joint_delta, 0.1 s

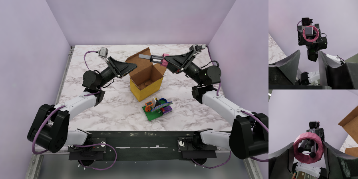R joints 11 73 38 60 -40 87, 313 -102 364, 56 77 30, 43 4 -90, 57. L joints -23 79 37 68 34 -80, 295 47 345, 47 -81 36, -53 7 85, 38. Camera -107 49 848, 48 -1 -88, -1 -100 0

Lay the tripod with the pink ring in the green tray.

R501491498495509499459 L500500500500500500499
